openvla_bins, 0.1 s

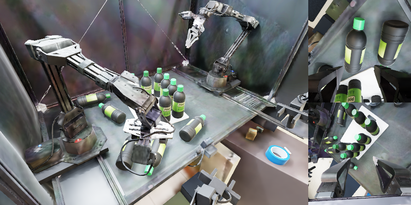R 182 -311 868, -52 81 28, 29 -14 95, 56. L -14 132 565, 3 61 79, -99 -11 12, 56. Camera 604, 0 -81 -59

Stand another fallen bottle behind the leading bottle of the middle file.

128 128 128 128 128 128 215 126 144 128 129 134 130 215
